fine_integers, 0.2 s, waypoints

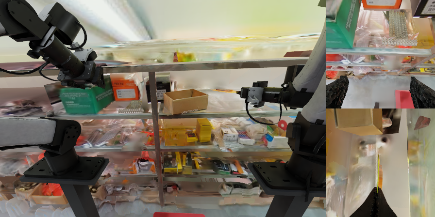R 326 -292 446, 79 60 -11, 14 0 99, 2. L 189 300 519, 74 3 -67, 4 -100 0, 78. Camera -245 1 598, 93 9 -37, 8 -100 -4
32603,-29195,44590,9688,17615,16426,205,18891,29976,51878,-28620,-550,-12655,7842

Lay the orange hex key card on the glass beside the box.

33547,-28560,42200,9389,18209,16239,0,18877,29980,51905,-28604,-569,-12670,7900
